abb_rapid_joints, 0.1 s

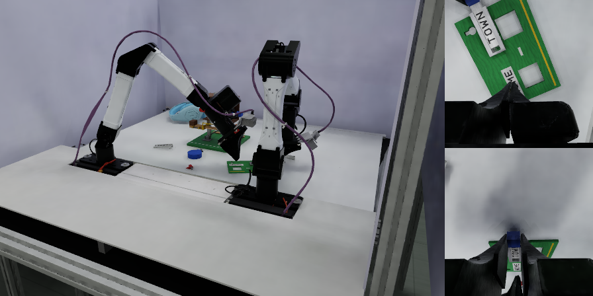R joints 6 97 54 -47 -1 67, 254 -243 15, -1 1 -100, -88 -48 0, 15. L joints -63 112 71 -9 14 17, 190 -131 38, 8 -67 -74, -100 -9 -2, 0. Camera -878 -591 513, 84 41 -36, 44 -90 0
T_ROB_R: MoveAbsJ [5.8,97.0,54.3,-47.3,-0.6,67.2], vmax, fine, tool0;
T_ROB_R: g_MoveTo 15.2;
T_ROB_L: MoveAbsJ [-63.1,111.8,71.2,-8.9,13.6,17.2], vmax, fine, tool0;
T_ROB_L: g_MoveTo 0.0;

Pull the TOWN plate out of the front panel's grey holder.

T_ROB_R: g_MoveTo 0.0;
T_ROB_L: MoveAbsJ [-62.7,113.3,69.3,-8.0,14.0,17.4], vmax, fine, tool0;
